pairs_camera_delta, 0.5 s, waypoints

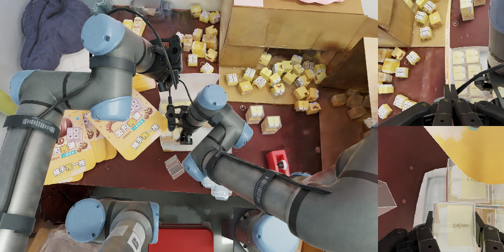R -38 32 942, -35 37 86, -10 -93 36, 45. L -41 -151 731, 40 6 92, 5 100 -8, 1. Camera 968, 1 -36 -93

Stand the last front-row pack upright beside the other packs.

R: position x=+40 y=-14 z=-48 grip=-40 | L: position x=+0 y=+0 z=+0 grip=-1
